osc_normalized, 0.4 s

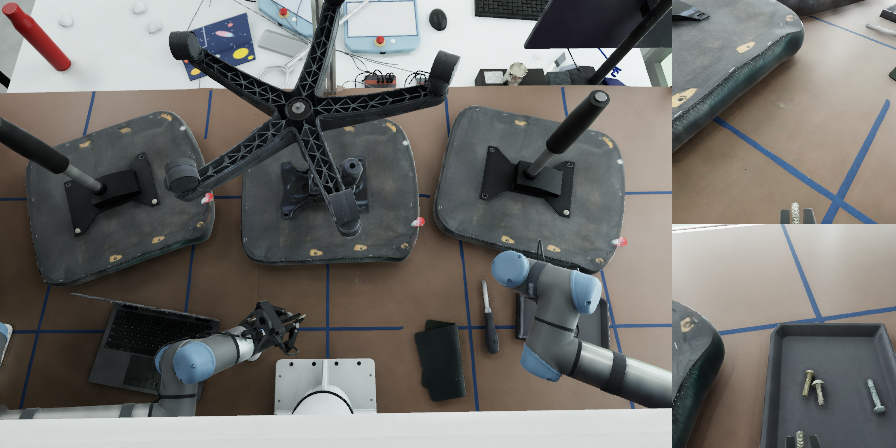R 268 -603 77, -10 -67 -74, -98 17 -3, 12. L 221 73 84, 33 -61 -72, -83 -55 9, 13. Camera 124 -29 1131, 32 0 -95, -2 -100 0

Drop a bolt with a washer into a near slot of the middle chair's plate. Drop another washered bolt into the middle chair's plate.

[0.313, 0.635, 0.104, 0.396, -0.164, -0.085, 1.00, 0.385, 0.360, 0.214, -0.022, 0.498, 0.449, 1.00]
